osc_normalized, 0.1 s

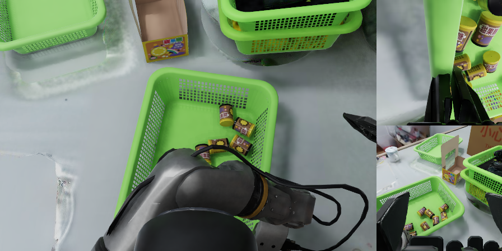R 258 -203 367, 58 74 -34, 78 -62 -3, 78. L 200 -95 79, 32 18 -93, 16 96 23, 3. Camera 7 3 862, 39 4 -92, 2 -100 -3

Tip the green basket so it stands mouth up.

[0.000, 0.000, 0.000, 0.000, 0.000, 0.000, -0.92, 0.002, -0.008, -0.001, -0.008, -0.004, -0.003, 0.47]
